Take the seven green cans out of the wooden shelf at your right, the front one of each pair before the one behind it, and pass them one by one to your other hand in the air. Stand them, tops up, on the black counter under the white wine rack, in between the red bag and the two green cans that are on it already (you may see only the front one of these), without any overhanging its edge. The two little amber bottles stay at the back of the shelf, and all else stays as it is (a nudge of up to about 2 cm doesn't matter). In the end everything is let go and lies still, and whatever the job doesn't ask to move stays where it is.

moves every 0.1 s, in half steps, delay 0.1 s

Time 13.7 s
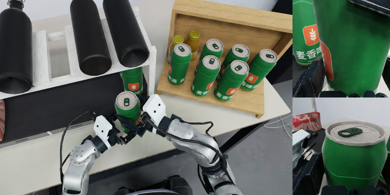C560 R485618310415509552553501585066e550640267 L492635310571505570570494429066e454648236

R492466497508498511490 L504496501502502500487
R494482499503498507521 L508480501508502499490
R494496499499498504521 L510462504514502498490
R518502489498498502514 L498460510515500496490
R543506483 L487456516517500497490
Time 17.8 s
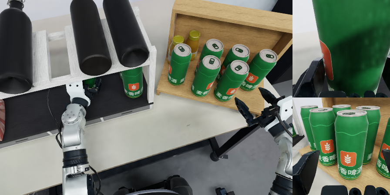C560 R576626324460506591592502540084e577635243 L453635349506509599600498494066e458637259

R512490502 L506444513518502503490
R508492501 L507442509518502503490
R506490501 L509438509519502505490
R504490501 L509438509519502505490
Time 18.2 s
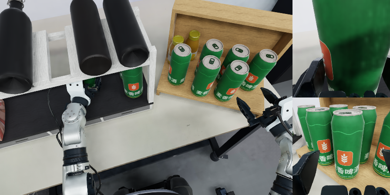C560 R578627325461506592592502539084e577635243 L452636350506510599600498494066e458636260

R504490501 L509438509519502505490
R504490501 L509440509518502503490
R504490501 L511440510518502503490
R504490501 L511440510518504503490
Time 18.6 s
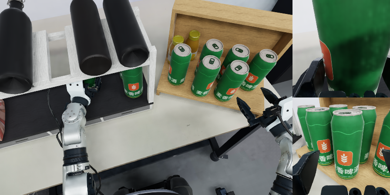C560 R578627325461506592592502539084e577635243 L452636350506509599600498494066e458636260

R504490501 L509440509517504505490
R504490501 L509440509517504505490
R502492500 L507438509517502505490
R502496500 L509438509517502505490
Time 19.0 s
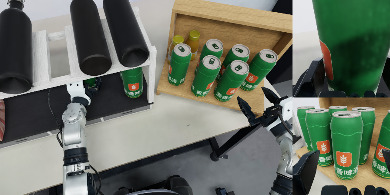C560 R578626325462505592592501538084e577635243 L452636350506509599600498494066e458636260

L509438509517502505490
L509438507520504503490
L509438507520504503490
R491498519 L509444507517504505490
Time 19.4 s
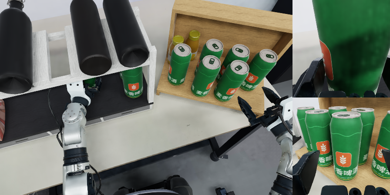C560 R578626325462505592592501538084e577635243 L452636350506510599600498494066e458636260

R482498538 L509454507517502505490
R473502554 L509460506515502504490
R472508562496500499500 L509462506515504504490
R474510563 L511462506515504504490
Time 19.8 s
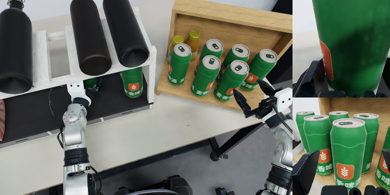C560 R575624332461502592592501539084e576634249 L453637350506509599600498494066e458637259

R474512561 L511460508515504504490
R478514551 L511462508515504504490
R481512544 L511464508515504504490
R485514530 L511468506514504504490
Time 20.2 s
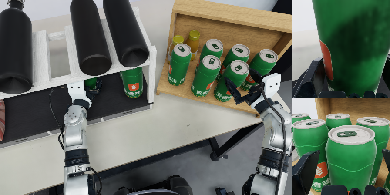C560 R571624342461503592592501539084e573632258 L453638349506508599600498494066e458637259

R486510522 L513474506512504504490
R490508513498500500467 L513472506510504504521
R493504509500498500467 L511472506510504504521
R493502505500498502480 L511476506508504503514
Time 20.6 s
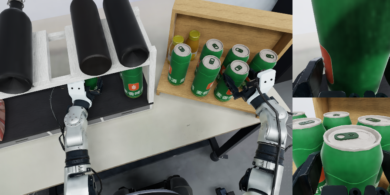C560 R569625345461505592592502539069e572631261 L453638349506506600600499494078e458637259

R493502503498500500487 L511476506506504503500
R494502501498500500487 L509480506506502503500
R494502501498500500487 L509482506
R494502501 L509478506506502503500
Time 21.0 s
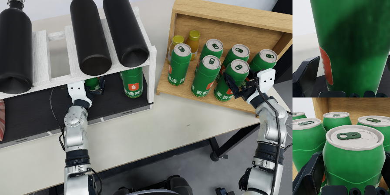C560 R569625345461504592592502539065e572631261 L453637349506505600600499494085e458638258

R493472503506498499490 L508480489504504503500
R493442505514498498490 L508480473504504503500
R493444505514498498490 L510476477506504503500
R486430486517496497490 L512472463506508503500
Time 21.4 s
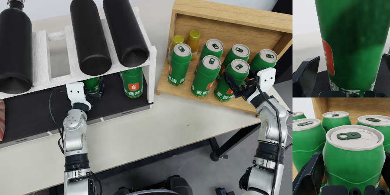C560 R570624346461506592592502539065e572631261 L453638346506505600600500494085e458640255

R483420465515494496490 L513474445504510501500
R462430447512486498490 L521474432504516501500
R440448442512482502490 L528466438506522499500
R428462440510480502490 L529468442506524499500
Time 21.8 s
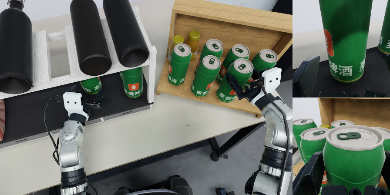C560 R567619339459506591591500541065e575631257 L453637336511506599599500489085e457645248

R446464459512484502490 L522474461506518499500
R445464463512484502490 L524478465504518499500
R437472462510484504490 L526482464504520499500
R420478453508480503490 L527484456502524498500
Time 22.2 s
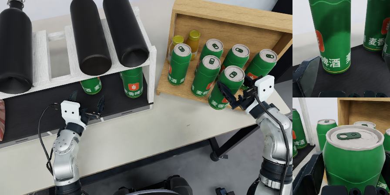C560 R558618332451505587587500549065e575634253 L457636328522505598598500478085e454647242

R437476464510484502490 L523482467504518499500
R436474468510484502490 L523482469504520499500
R430478469508484501490 L526486466502522498500
R415482462506480503490 L527488458502524498500
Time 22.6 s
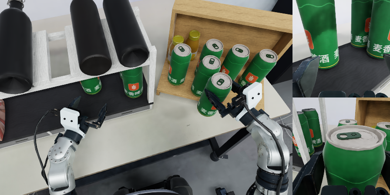C560 R547617326444505582583500556065e574636250 L460635322532505594595500468085e452647237

R432484469506484503490 L521486467502518498500
R433484473506486503490 L521486467502518498500
R427486476506484503490 L524488463502522498500
R409486472506480503490 L527490458502524500500
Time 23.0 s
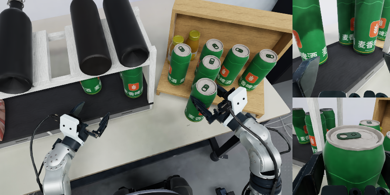C560 R536617321437506578578501563065e572638250 L464634315543506590590499457085e450647233

R429484477506484503490 L521488469502518500500
R428482479506484503490 L521486469502518498500
R424482482506484503490 L524490463500520498500
R408482477505480505490 L527490456500524498500
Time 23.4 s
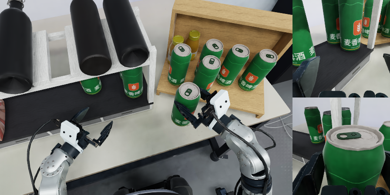C560 R524617318431506572572501569065e569639253 L467634309553506585585499447085e449647229

R428484481505484505490 L521490467502518498500
R428486481505486505490 L519490471502516498500
R422484482505486505490 L517490468502516498500
R408480477505482505490 L520490465502520500500
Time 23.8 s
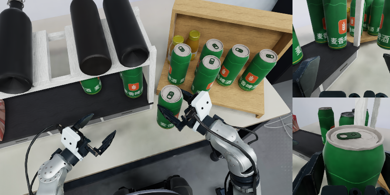C560 R512617315425506566567502575065e564640258 L471634303561506579579498439085e448647226

R430482483506486503490 L516490474502516500500
R433484485506486503490 L513490480502512498500
R433484485506486503490 L511492481502510498500
R431480487507486505490 L509494481502510498500
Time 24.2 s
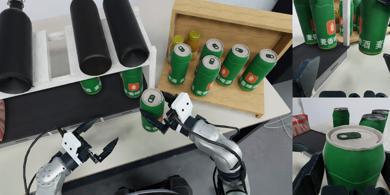C560 R500617312420507559560501580065e558641262 L474633299568506573573498432085e447646224

R443482491505490505490 L509492483502508500500
R459484493505494505490 L506492489502506498500
R462480494505494507490 L503494492
R466480495505494505490 L500496498
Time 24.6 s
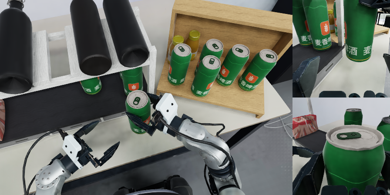C560 R492617310417508555555502583065e554640265 L475633296571506570571499429085e446646223

R468476495507494507490 L498496500
R473478494507494507490 L498496500
R475478494507496507490 L498494500
R473472494509496507490 L500494500
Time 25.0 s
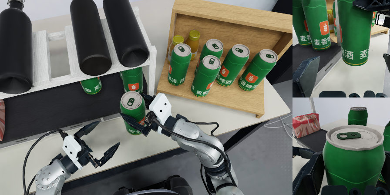C560 R488618310416509553553502585065e551640266 L475633296571506570570498429085e446646223

R473472494509496507490 L500494500
R477474494507496507490 L500496500
R485474496507496507490 L500496500
R488472496507496509490 L500496500
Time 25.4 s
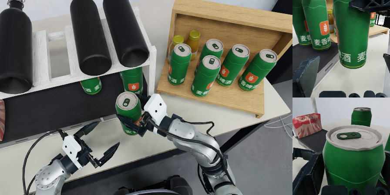C560 R485618310415508552552501585065e550640267 L475633296571506570570498429085e446646223

R488474496507496507490 L500496500
R488472496507498509490 L500494500
R489472494507498509490 L500496500
R491474494507498507490 L500496500
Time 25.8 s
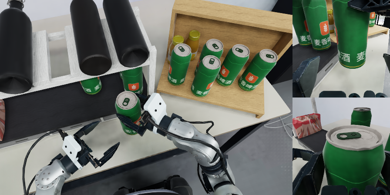C560 R485618310415509552552502585065e550640267 L475633296571506570570498429085e446646223

R491474494507496507490 L498496500
R489474492507496507490 L498496500
R489472492509496509490 L500496500
R491472494509496509490
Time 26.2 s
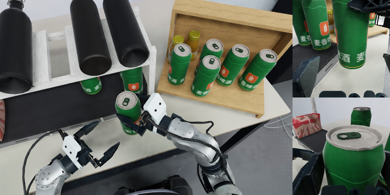C560 R485618310415509552553502585065e550640267 L475633296571506570570498429085e446646223

R491472494509496509490
R491474494507498507490
R491476494507498507490
R491476494507498507490
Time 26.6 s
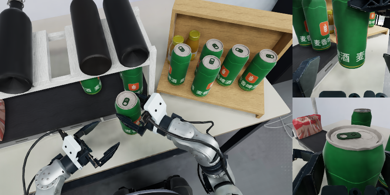C560 R485617310415508552552501585065e550640267 L475633296571506570570498429085e446646223

R489474494507498507490
R489474494507498507490
R489474492507496507490
R489472492507496507490
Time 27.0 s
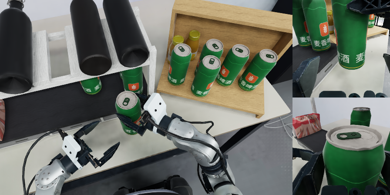C560 R485618310415509553553501585065e550640267 L475632296571505570570498429085e446646223

R489472492507496509490
R489472492509496509490
R489470492509496509490 L515508508498500500500
R489470492509496509490 L532514517496500497500
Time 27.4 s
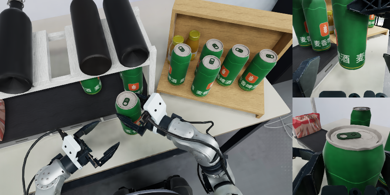C560 R485618310415509552553501585065e550640267 L475632296571505570570498429085e447646223

R491474493507496507490 L550518532
R491474493507496507490 L556520543494500501500
R491474493507496507490 L556516545494500501500
R491472494507498509490 L552516545494500501500
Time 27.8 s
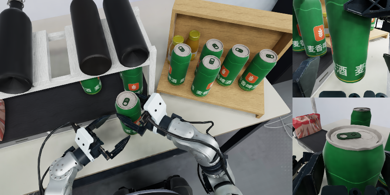C560 R485618310415509552553501585065e550640267 L483633302572504569570496428085e450648229

R491472494507498509490 L545514537
R493476495507498507490 L537514532
R493478495507498507490 L529512523
R493478495507498507490 L522508518
